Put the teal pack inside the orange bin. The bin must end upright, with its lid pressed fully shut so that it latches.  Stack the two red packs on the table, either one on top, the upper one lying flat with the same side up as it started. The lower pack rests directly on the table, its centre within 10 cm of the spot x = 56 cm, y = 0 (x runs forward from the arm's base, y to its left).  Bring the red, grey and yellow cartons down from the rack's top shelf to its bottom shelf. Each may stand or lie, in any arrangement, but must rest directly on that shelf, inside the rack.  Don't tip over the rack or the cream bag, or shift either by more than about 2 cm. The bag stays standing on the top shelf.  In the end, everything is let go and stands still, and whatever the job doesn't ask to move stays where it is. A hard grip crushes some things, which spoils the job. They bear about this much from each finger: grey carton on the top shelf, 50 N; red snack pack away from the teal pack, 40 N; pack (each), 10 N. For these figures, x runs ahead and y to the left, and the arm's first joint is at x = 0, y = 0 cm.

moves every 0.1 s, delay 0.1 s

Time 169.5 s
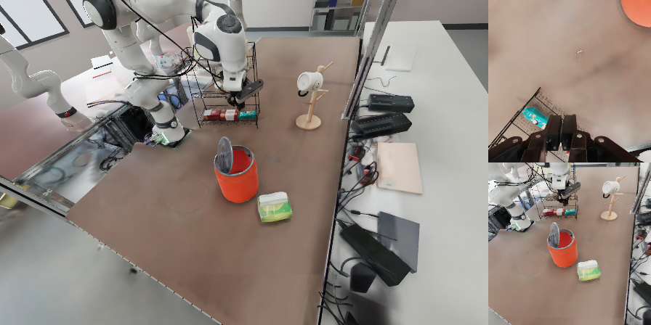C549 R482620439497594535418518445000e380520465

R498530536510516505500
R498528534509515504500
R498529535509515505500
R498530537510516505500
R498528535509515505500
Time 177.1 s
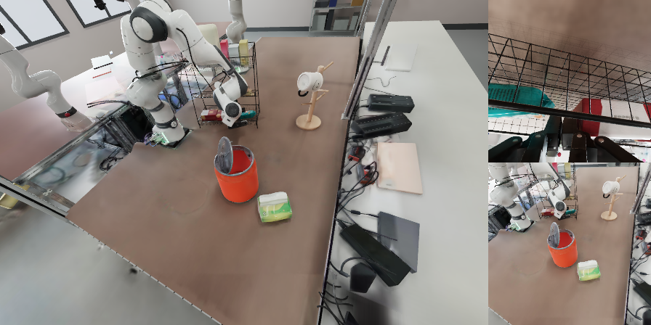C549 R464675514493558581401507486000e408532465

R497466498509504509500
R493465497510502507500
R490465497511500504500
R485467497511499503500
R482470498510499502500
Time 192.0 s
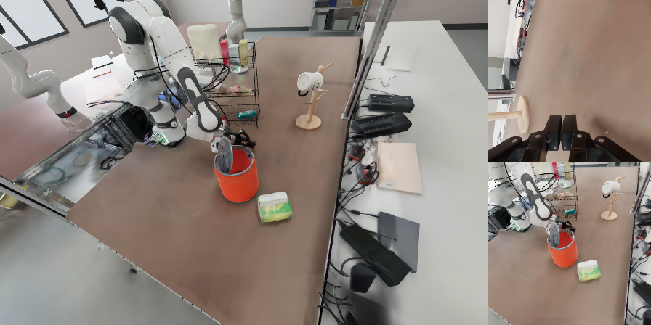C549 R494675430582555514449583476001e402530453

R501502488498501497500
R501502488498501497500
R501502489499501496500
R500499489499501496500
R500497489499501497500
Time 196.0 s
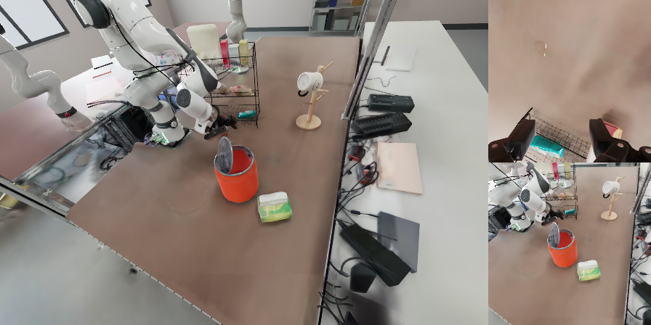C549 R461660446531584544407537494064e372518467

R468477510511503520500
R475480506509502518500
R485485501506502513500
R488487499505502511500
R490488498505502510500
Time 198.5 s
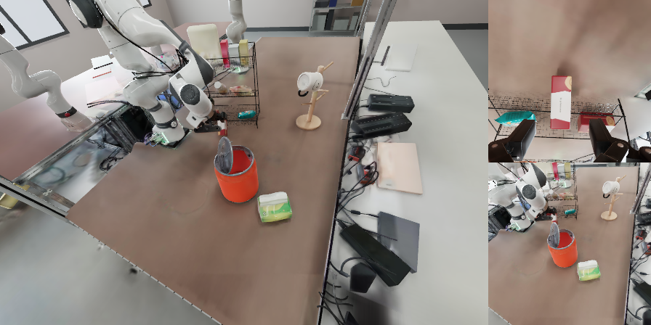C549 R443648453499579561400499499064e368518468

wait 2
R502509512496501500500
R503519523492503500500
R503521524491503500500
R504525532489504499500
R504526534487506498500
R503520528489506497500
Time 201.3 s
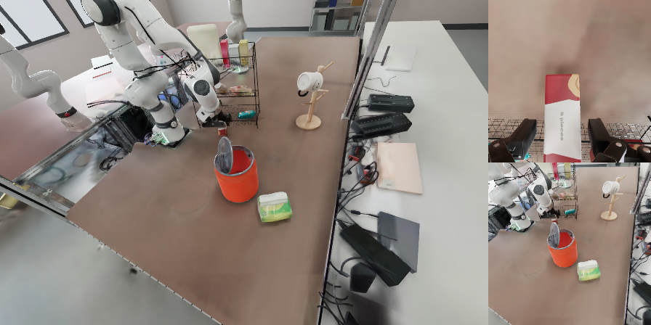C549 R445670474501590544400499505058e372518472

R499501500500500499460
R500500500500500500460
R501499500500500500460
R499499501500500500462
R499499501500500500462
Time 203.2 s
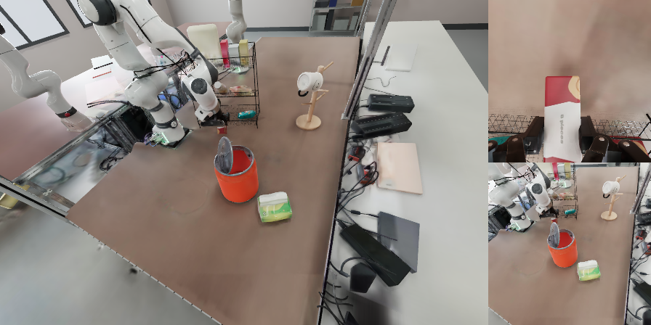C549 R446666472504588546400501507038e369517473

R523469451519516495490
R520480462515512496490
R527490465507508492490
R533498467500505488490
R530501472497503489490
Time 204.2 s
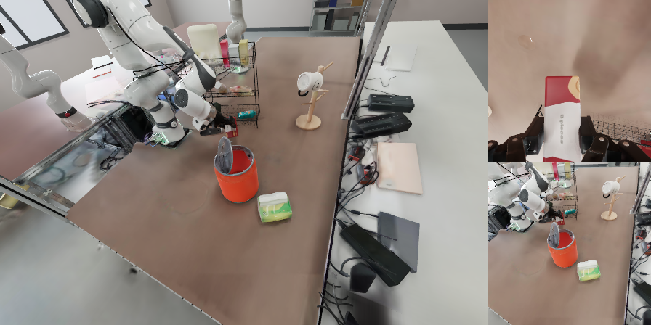C549 R463657451537581546407529523038e370518469

R534515470480499483490
R534515468480499482490
R534515467480499483490
R537515465480499483490
R539515463479499483490
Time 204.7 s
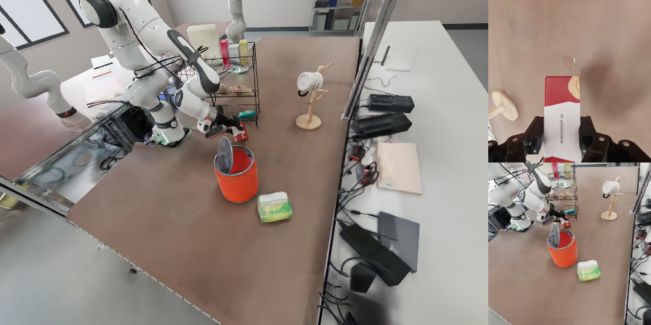C549 R475660443557577528418556513038e376519468

R541516462479499483490
R540517461478500483490
R540518461478500483490
R541518461479499483490
R535524463482499486490
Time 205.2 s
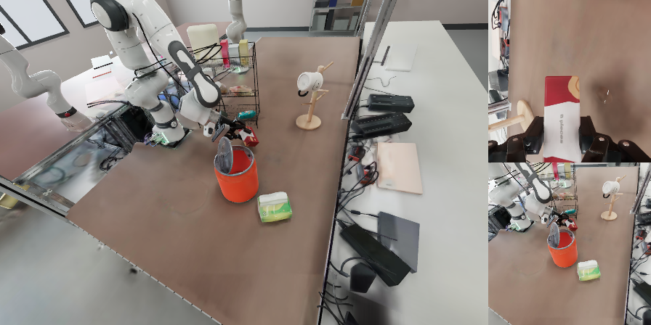C549 R487663436575566510434575496038e386522463

R527528466486500490490
R521530471489500493490
R516526476492500495490
R512523480495501497490
R509520482496501498490
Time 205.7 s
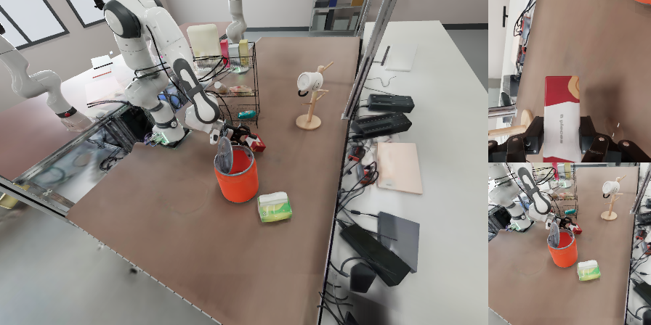C549 R494670431582557502444582485038e397527458

R507518483497501499490
R506516483
R506516483
R506516484
R505516484
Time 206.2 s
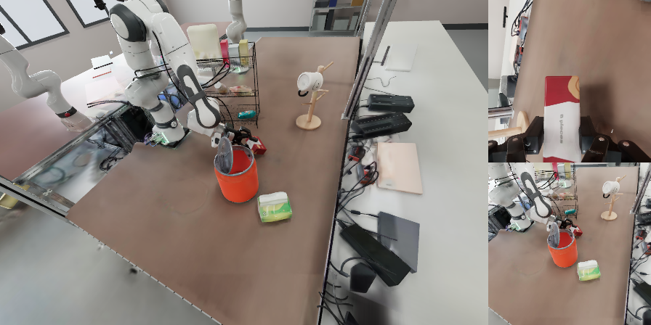C549 R494674430583556502444582485038e401529456

R505514484
R505511484
R505508484
R505506484
R504506484
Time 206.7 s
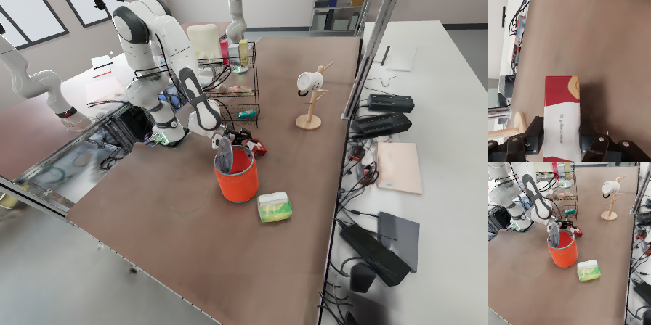C549 R495677430583556502444582484038e403531455

R503506487
R502505491
R501505496
R499504498
R498503499
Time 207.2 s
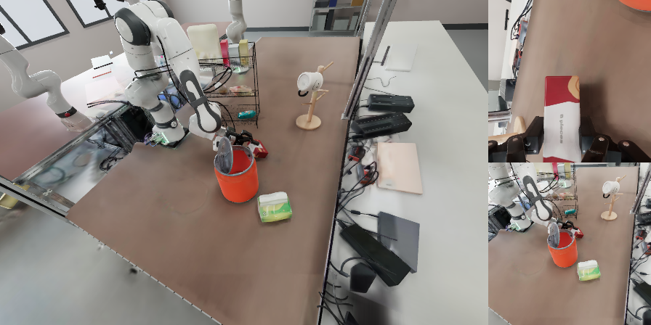C549 R496677426583555500445582483038e405532454

R497503500
R497502500
R497502500
R497502500
R498502500
R498502500
R498502501
R498502501
R498502501
R498502501
R498502501
R498501501
R498501501
R498501501
R498501501
R498501501
R498501501500500501517
R498501501500500501517
R498501501500500501517
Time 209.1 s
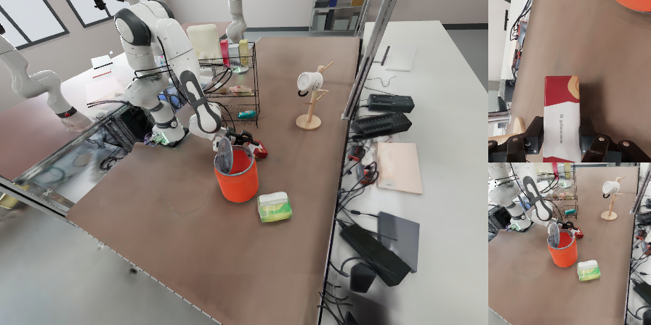C549 R496678426583556500445582483040e405532454

R502497501500500499512
R504495501500499499506
R501497500
R501497500
R501497500
R501497500
R501497500
R501497500
R501497500
R494497500
R487497500
R477497501
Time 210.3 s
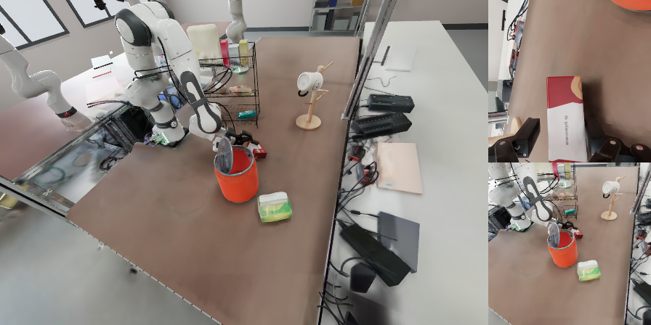C549 R495679426583556500444581484054e405532454

R468497501
R462488502
R500500500500500500500
R500500500
R508500501
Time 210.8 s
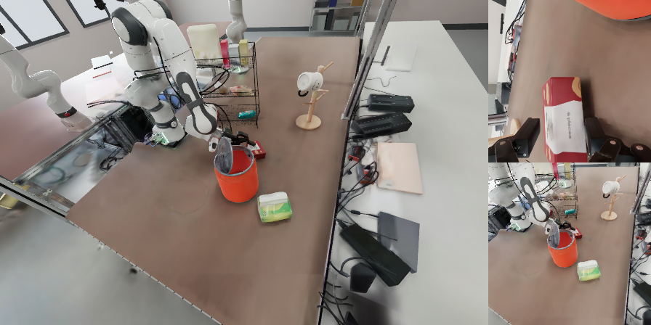C549 R491679425582557498444581486054e403531453

R508500502
R508500502
R508500502
R508500502
R508500502
R508500502
R501497502500499500460
R494493502500499500460
R483489502500499499460
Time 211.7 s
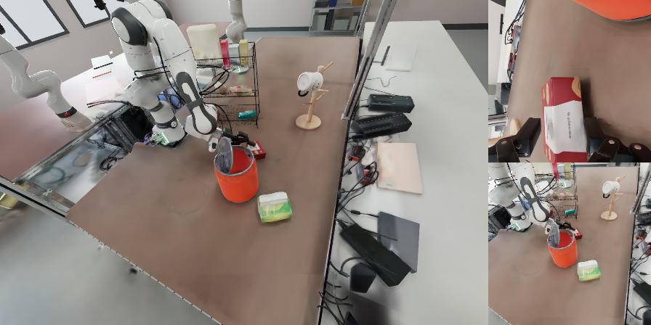C549 R490679425582557498443581486049e403531453

R473483503499499499460
R471459506500498499462
R473434508501497500469
R475430517506495505475
R476433525511494509482
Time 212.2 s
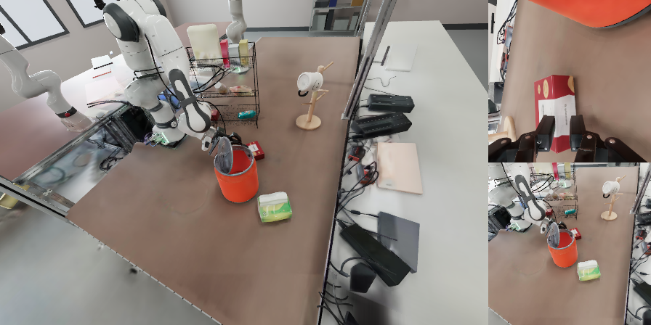C549 R480677425578562499438578487014e396527456

R476445532515493512489
R476458537516493514500
R475468539517493516500
R475473540517494517500
R474476539517494518500
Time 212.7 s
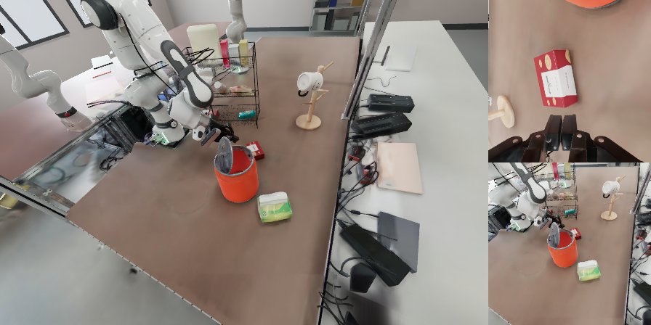C549 R469665433563576518424565494000e378519465

R474476539517495518500
R473476541518494518500
R472476541519494518500
R469477539520495518500
R468478538520495519500
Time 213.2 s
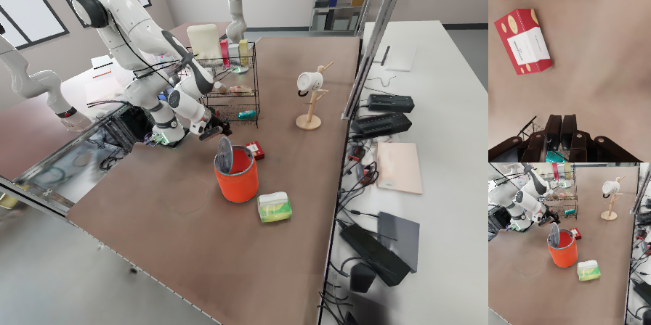C549 R458662445540584538410543499000e369518469

R468478537519494520500
R470478535519494521500
R470478534518494521500
R469479534518493522500
R468486535515493520500
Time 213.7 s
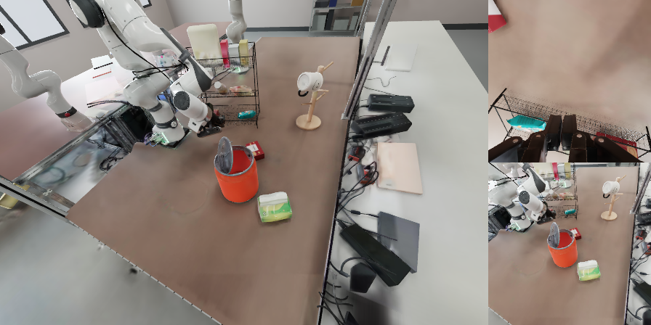C549 R447658458516579559402521499000e367517469

R468492536512494517500
R467497537510494515500
R474496530507495512500
R474499533504495509500
R473501536501494506500
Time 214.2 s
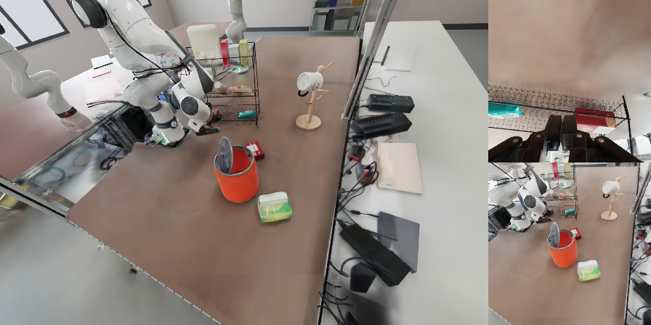C549 R437658469501572569400505496000e370518468

R471503540500494505500
R476501535499496503500
R481500531498497502500
R484498527
R487497525
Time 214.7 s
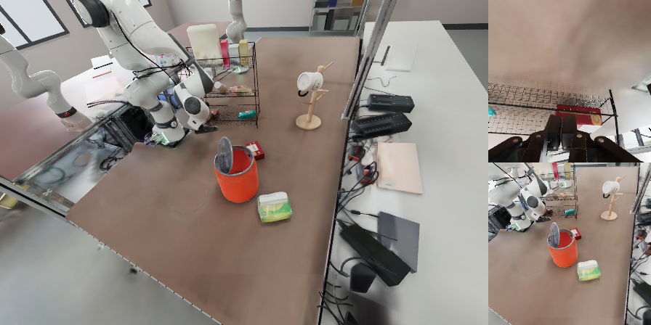C549 R428663480493571570401500490000e369518470

R489496523498499500500
R491495520
R493494517
R494494515
R495494514498499499500
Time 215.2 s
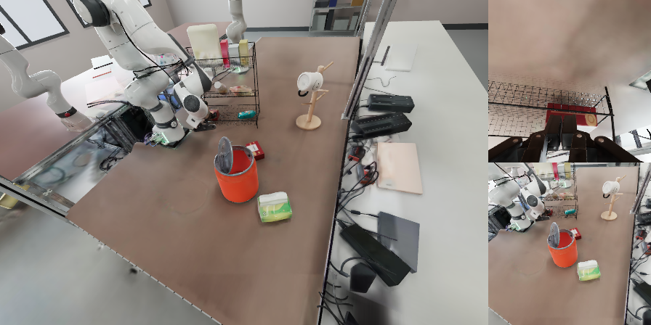C549 R424665486492572569401499489000e367517472

R495494514
R495494515
R496493513
R497492510
R499491508
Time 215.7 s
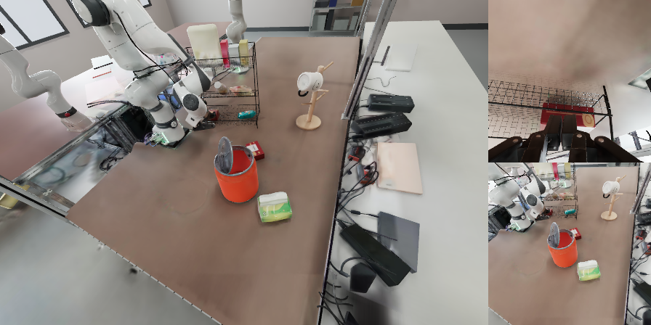C549 R422666489491573568401499488000e365517473

R500491507
R501491507
R501491507
R501492506
R500493504
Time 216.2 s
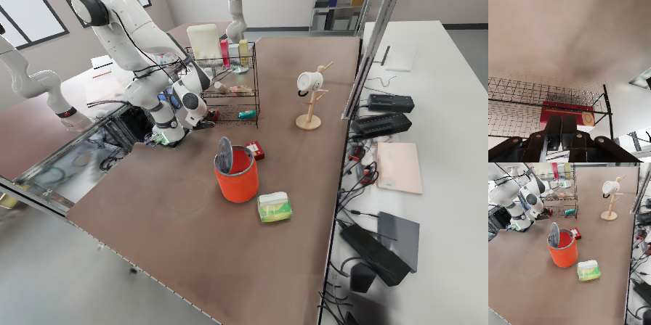C549 R422666489492573567401500488000e364517474

R499495503
R499497502
R499498501
hold
hold
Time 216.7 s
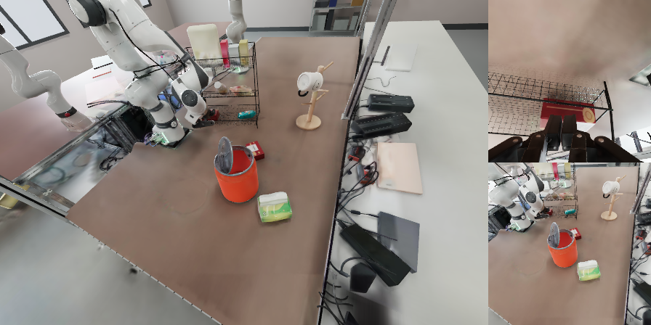C549 R422664491492574567401501488000e360517475

hold
hold
hold
hold
hold
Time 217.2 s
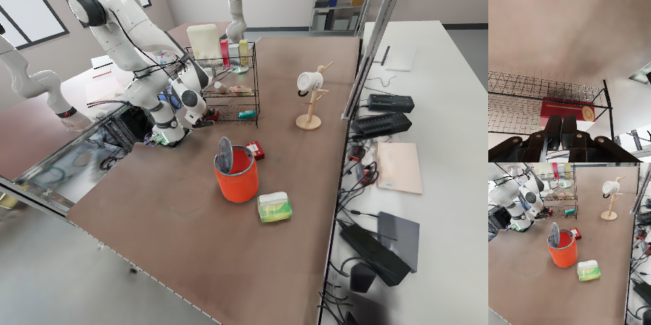C549 R422664491492574567401500488000e361517475

hold
R501510511500497500500
R502518524500494500500
R502521527500494500500
R501532527499494500500
R500540524499494499500
R500534516499496499500
R500529517501498499500
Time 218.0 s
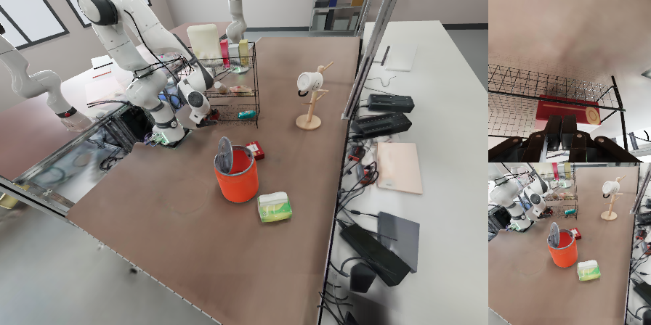C549 R422670501488572568401499483000e369518473

R502523520502500499500
R503519524505505499500
R502517525506507499500
R500516520505507500500
R499514516505506500500
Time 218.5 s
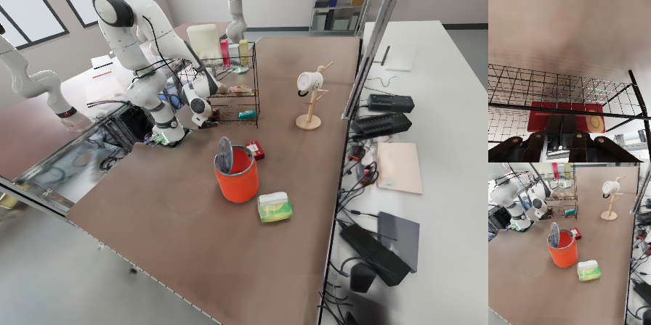C549 R422675509492567574401500489000e381519472

R499512515505505499500
R499510514505505499500
R499509514504504499500
R498508511503503499500
R498506511
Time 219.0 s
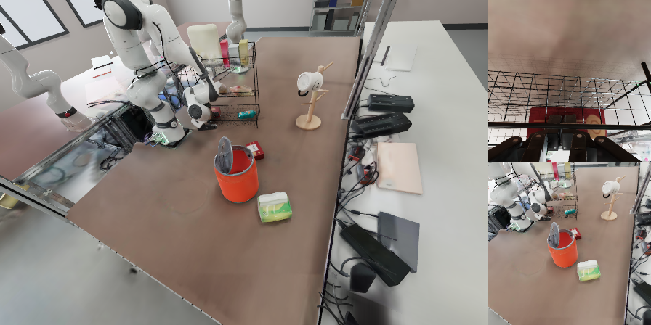C549 R423678514498561579400499498000e388521470

R498505511502500499500
R499504513
R499504512
R499504511
R499503510
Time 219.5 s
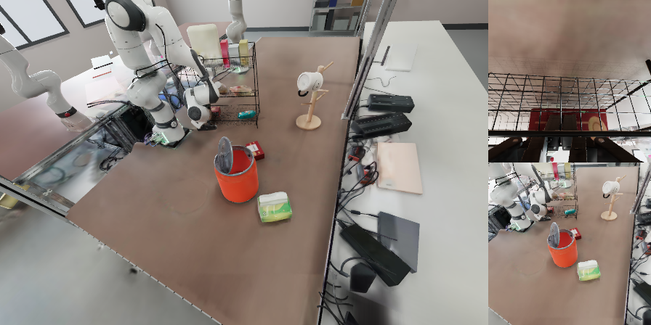C549 R423678516499560580400499500000e390522470

R499503510
R499503510
R499503510
R499503510
R499503510
R498496507502498499500
R498489503504498499500
R498483505507498499500
R499478505509499499500
R499478505510499499500
R499477505511499499500
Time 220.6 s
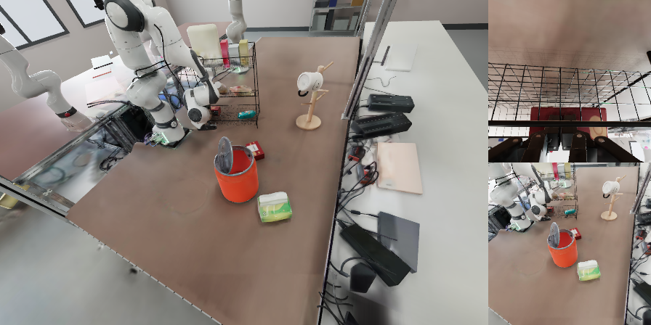C549 R423675517499554584400499499000e390522469

R499477507512499499500
R499478508512499499500
R498482510511500499500
R498486513510501499500
R498490515509502499500
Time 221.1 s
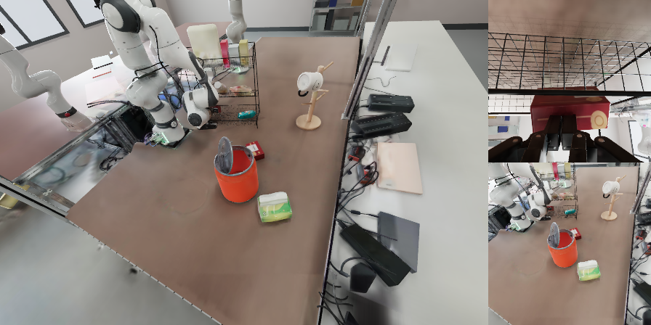C549 R424667518500542591400499501000e390522466

R498492517508503499500
R499496519508505499500
R498500519507505498500
R497503520506506498500
R496504520506506498500
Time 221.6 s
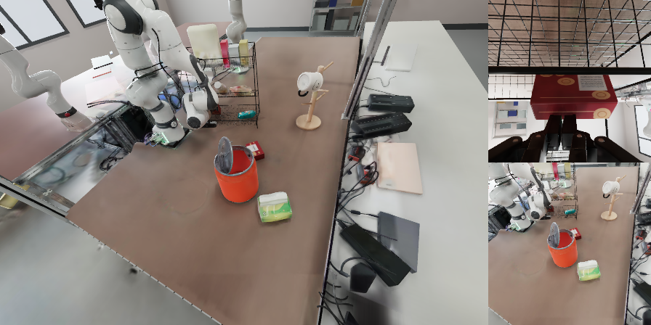C549 R425663524506532595400500506000e393524465

R495506519504504499500
R495507518503502499500
R494507513
R494506509
R501501504500498499500
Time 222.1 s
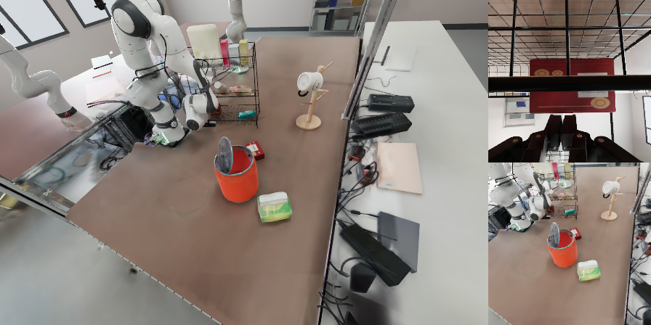C549 R425663529510526596401499511000e398526464

R507497500500496499500
R516496491497494499500
R521496483495493500500
R523499477492494501500
R521502474489496501500
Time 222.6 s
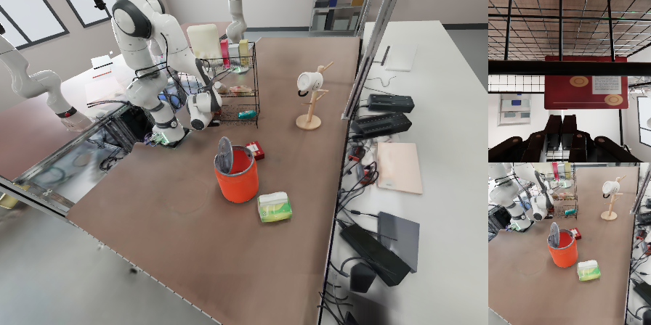C549 R431662527507526596400501507000e398526464

R516505475488497501500
R507506482490498501500
R503507484490498501500
R501509485490498502500
R501510485490498502500
